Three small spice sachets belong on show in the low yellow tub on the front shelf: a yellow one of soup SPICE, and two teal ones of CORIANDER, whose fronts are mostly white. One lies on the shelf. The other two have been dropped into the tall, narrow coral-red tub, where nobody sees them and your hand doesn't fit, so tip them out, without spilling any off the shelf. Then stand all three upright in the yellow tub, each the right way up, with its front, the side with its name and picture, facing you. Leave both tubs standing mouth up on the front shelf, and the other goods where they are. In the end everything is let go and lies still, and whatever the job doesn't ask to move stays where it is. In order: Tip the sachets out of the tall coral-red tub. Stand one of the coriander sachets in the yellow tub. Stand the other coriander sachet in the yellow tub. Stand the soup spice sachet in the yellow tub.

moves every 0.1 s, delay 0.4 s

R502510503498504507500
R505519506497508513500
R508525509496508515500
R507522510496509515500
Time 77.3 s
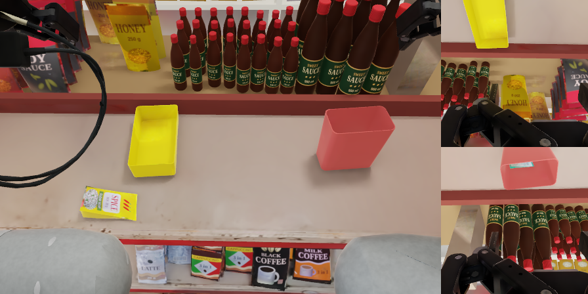C551 R573582366502588547400499505088e551538217 L421582368499588548400499501088e433541218

R505522508495509515500
R506521509494509515500
R505521510494509514500
R505521510494508514500
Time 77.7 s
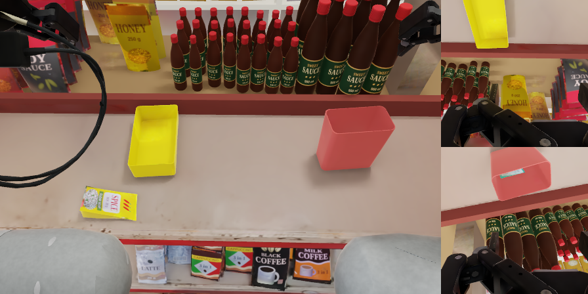C551 R575591368489590543404479519088e554532224 L421582368499588548400499501088e433541218

R505521509493508514500
R506521509492509514500
R506521509492509513500
R505521509492508513500
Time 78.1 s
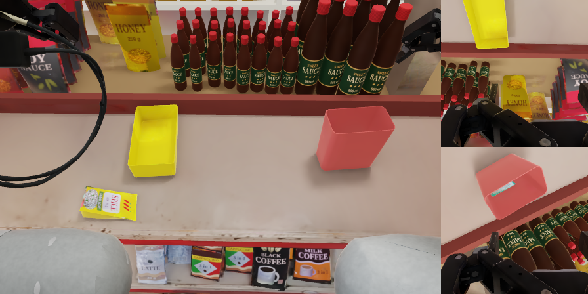C551 R577599371477590537413464532088e557525233 L421582368499588548400499501088e433541218

R506521508491508513500
R506520509490508513500
R506521510490508513500
R506522509489508513500
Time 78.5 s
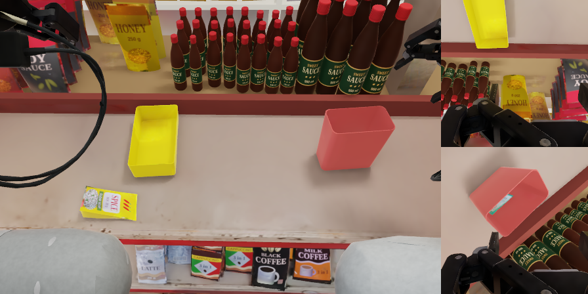C551 R580609374463588531427452549088e562518246 L421582368499588548400499501088e433541218

R506521509489508512500
R506520510489507512500
R506521510488507511500
R507522509487507511500
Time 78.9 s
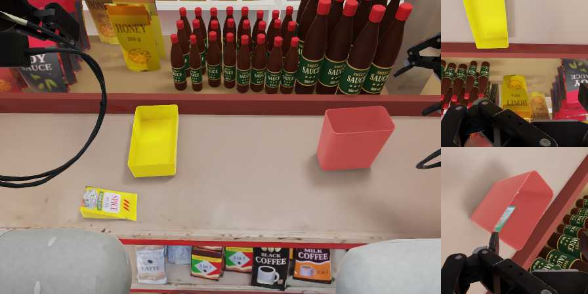C551 R582618377450584524444448565088e566514263 L421582368499588548400499501088e433541218

R507521509487507511500
R507520509488507511500
R506518508487506510500
R505515507486506510500
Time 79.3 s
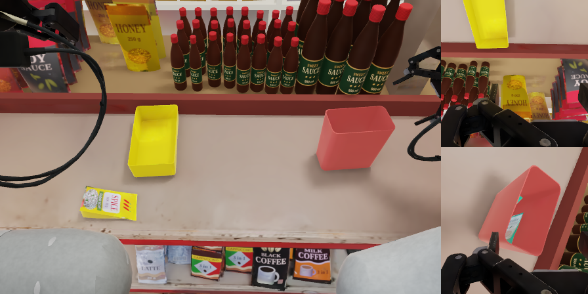C551 R585629380438577514463455581088e567514287 L421582368499588548400499501088e433541218

R504511507486505510500
R504509505486505509500
R504508504486505508500
R502506504488504507500
